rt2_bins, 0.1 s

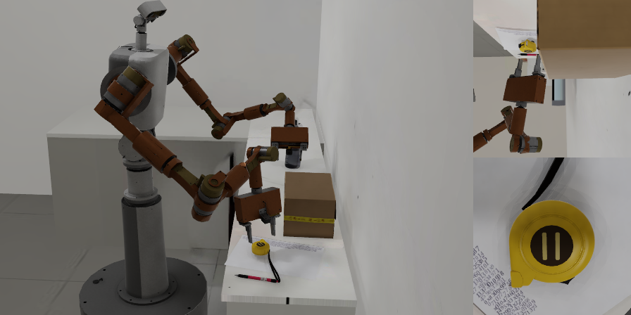R 514 -316 73, 13 -16 -98, -80 -60 -1, 84. L 602 131 194, 0 -87 -49, 100 0 1, 84. Base. Head -10 50. Camera 576 -1908 934, -9 94 -34, 100 9 0

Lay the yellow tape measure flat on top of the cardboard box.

0 128 128 124 128 128 129 0 128 128 128 128 128 128 1 128 128 128 128 128
